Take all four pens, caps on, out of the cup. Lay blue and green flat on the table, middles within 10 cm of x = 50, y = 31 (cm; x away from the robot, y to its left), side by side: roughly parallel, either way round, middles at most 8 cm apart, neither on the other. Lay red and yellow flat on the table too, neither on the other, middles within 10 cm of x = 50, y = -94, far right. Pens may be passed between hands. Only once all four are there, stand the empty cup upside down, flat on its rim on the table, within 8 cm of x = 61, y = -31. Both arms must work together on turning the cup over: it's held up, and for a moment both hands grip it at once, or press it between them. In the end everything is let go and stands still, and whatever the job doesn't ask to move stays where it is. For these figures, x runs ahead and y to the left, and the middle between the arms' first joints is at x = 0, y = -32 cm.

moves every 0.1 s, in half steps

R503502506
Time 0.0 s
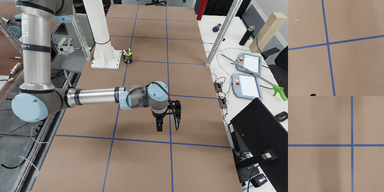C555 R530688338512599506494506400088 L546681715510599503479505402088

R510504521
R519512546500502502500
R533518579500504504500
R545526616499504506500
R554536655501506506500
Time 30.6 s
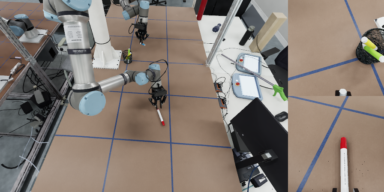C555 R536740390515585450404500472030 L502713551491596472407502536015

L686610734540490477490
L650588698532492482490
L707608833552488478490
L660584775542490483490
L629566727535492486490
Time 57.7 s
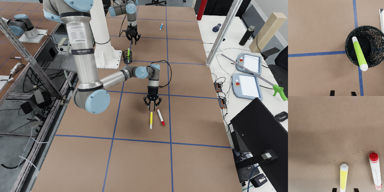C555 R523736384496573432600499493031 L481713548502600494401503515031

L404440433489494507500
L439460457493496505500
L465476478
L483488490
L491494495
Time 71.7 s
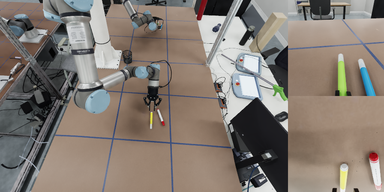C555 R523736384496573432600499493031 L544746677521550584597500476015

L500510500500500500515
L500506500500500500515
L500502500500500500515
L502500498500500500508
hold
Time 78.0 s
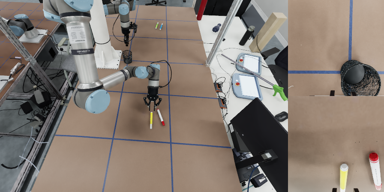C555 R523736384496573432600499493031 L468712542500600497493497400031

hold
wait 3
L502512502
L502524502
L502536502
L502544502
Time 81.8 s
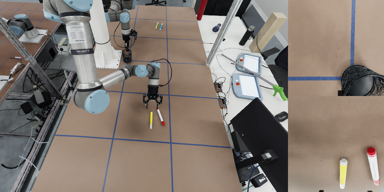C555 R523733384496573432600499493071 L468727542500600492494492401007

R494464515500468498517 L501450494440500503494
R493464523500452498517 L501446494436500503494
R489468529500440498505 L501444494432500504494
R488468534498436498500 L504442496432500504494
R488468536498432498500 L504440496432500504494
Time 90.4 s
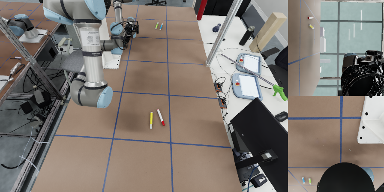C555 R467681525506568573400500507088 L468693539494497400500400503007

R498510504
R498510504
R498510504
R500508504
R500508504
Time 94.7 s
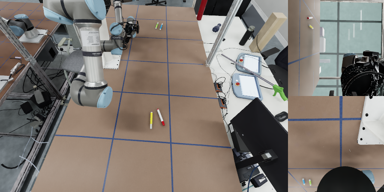C555 R467682525506569572400500508084 L468692541494496400500400504032

R497472460 L502472538
R497472460 L503472540
R496478466 L504478534
R497484476 L503484524
R498490486 L502490514
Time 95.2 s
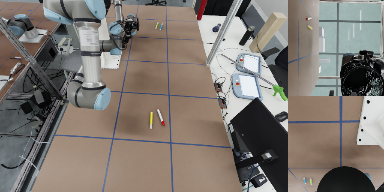C555 R467678520506569572400500508084 L469688546494496400500400504032

R499496492 L501494508
R500498496 L500496504
hold
hold
hold
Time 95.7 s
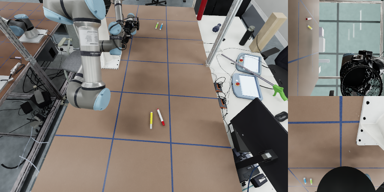C555 R467678519506569572400500508084 L469688547494496400500400504032

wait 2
R504504502500500498490
R513514505497498494490
R529530509494496487490
R550550516489494477490
R571570522482490468490
R592588528477486458490
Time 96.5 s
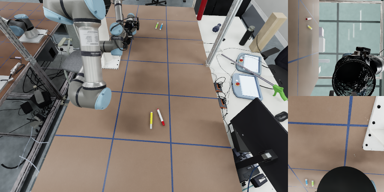C555 R472683521510571570401509505084 L469688547494496400500400504032

R612604531470484451490
R631614533464480446490
R649622535457476441490
R663624536451472437490
R677624534444468436490
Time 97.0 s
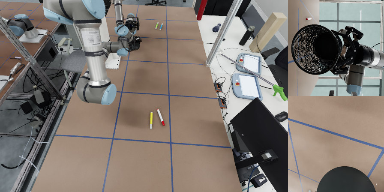C555 R491700525524578557407536490084 L469688547494496400500400504032

R687618531438464435490
R694610528432462435490
R700600523426458436490
R701586519421456441490
R701572515417456443490
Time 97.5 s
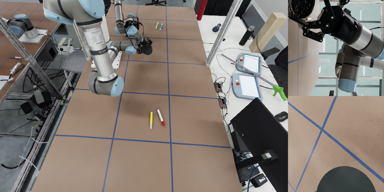C555 R520717529543584535428555456084 L469688547494496400500400504032

R697556512414456450490
R692540508414456453490
R684524505413456460490
R673510502416458465490
R659498500418462471490
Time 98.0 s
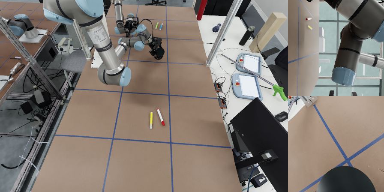C555 R548723530558581509455541421084 L469688547494496400500400504032

R645488497423464477490
R629480497427468482490
R612476495436472485490
R594474497444478488490
R576476497455482491490
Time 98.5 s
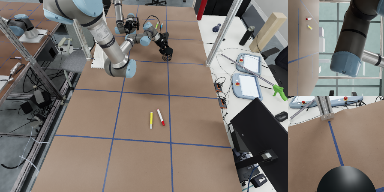C555 R566721529565575490472512405084 L469688547494496400500400504032

R554482498467488494490
R536486500479492496490
R520490502488496499490
R512494503494498499490
R506496503
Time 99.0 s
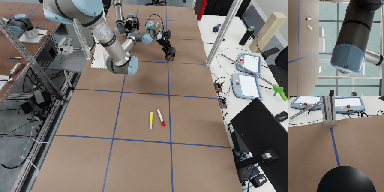C555 R571720529567573485476502403084 L469688547494496400500400504032

R504496502
R502496502
hold
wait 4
R500512500
R500526500
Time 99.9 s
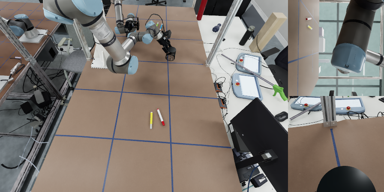C555 R572719529567572484476501403084 L469688547494496400500400504032

R500536500
R500546500
R498550502
R496552502
R496544502
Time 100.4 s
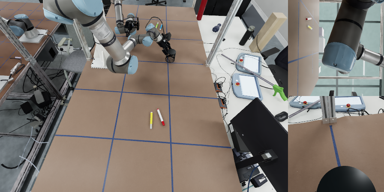C555 R573725529567572484476502403084 L469688547494496400500400504032

R496540502
R496534502
R496528502
R496522502
R496516502
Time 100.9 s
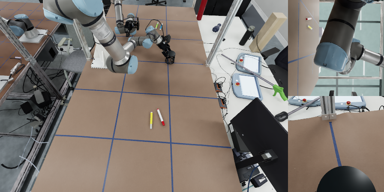C555 R572730529567572484476502403084 L469688547494496400500400504032

R496512502
R496508504500500502514
R496506504500500502505
R496504504500500502505
R496504502500500500505
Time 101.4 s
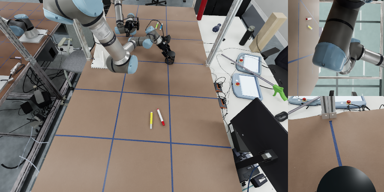C555 R572731529567573484476502403086 L469688547494496400500400504032

R498504500
hold
hold
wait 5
R500488498
R500476498
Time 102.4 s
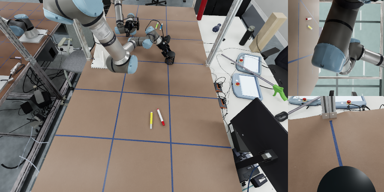C555 R572731529567572484476502403088 L469688547494496400500400504032

R500464498
R500456498
R502454498
R502452498
R502452498
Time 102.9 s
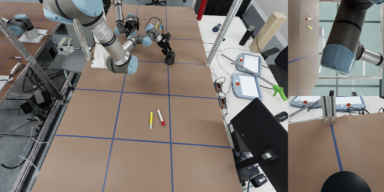C555 R572725530567572484476502403088 L469688547494496400500400504032

R502450498
R502450496
R502450496
R502462496
R502474498
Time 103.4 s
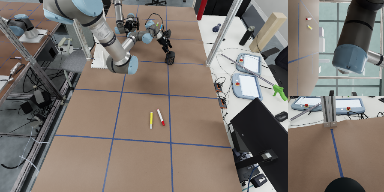C555 R572718530567572484476502403088 L469688547494496400500400504032

R502484498
R502492498
R504496498
R504496498
R502498498
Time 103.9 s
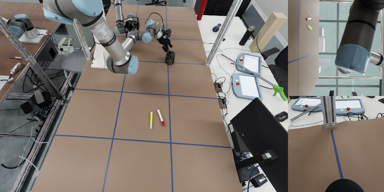C555 R572717529567572484476502403088 L469688547494496400500400504032

hold
hold
hold
hold
hold
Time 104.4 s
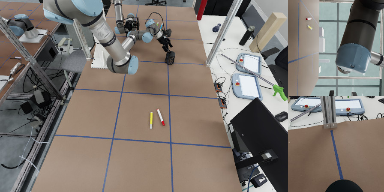C555 R572716529567572484476502403088 L469688547494496400500400504032

hold
hold
hold
hold
hold
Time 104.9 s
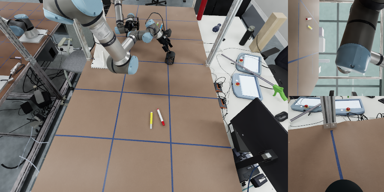C555 R572716529567572484476502403088 L469688547494496400500400504032

hold
hold
hold
hold
hold
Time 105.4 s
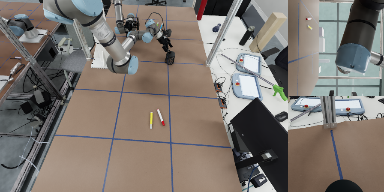C555 R572716529567572484476502403088 L469688547494496400500400504032

done
